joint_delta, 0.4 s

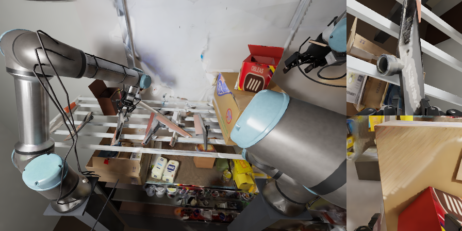R joints 44 -128 111 -95 -71 -42, 366 -527 414, 48 -2 -88, 1 100 -2, 88. L joints 58 -63 96 -90 -80 -49, 491 367 58, -35 42 -84, -16 85 50, 33. Camera -253 2 679, 76 2 -65, 2 -100 -1

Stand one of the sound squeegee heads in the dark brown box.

L500492500500505499467
